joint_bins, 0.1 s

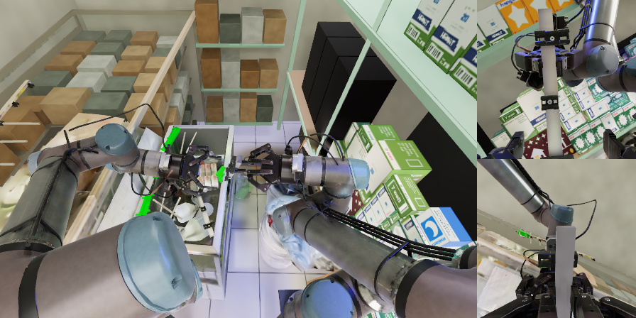R joints -68 -76 -144 28 146 144, 300 -44 397, 19 97 -12, 88 -11 45, 19. L joints -66 -78 -120 -141 30 12, 331 12 326, -6 -98 -19, -86 14 -50, 88. Camera -110 -31 894, 66 -2 -75, -2 -100 1

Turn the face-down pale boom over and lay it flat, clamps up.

128 128 128 128 128 128 0 128 128 128 129 129 127 255
